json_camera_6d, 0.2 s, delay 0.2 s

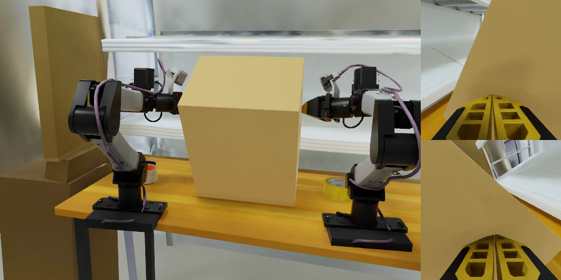R 273 -87 1131, -83 1 56, 56 14 82, 0. L -36 -113 1203, 97 0 26, 25 14 -96, 0. Camera 461, 1 -97 -24
{"right": {"position": [0.273, -0.087, 1.131], "rotation": [0.069, -0.990, 0.120, 0.557, 0.138, 0.819], "gripper": 0.000}, "left": {"position": [-0.036, -0.113, 1.203], "rotation": [0.036, -0.990, -0.138, 0.253, 0.142, -0.957], "gripper": 0.000}}

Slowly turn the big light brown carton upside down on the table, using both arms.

{"right": {"position": [0.266, -0.114, 1.107], "rotation": [0.057, -0.996, 0.067, 0.520, 0.087, 0.850], "gripper": 0.000}, "left": {"position": [-0.028, -0.135, 1.174], "rotation": [0.030, -0.978, -0.204, 0.183, 0.206, -0.961], "gripper": 0.000}}
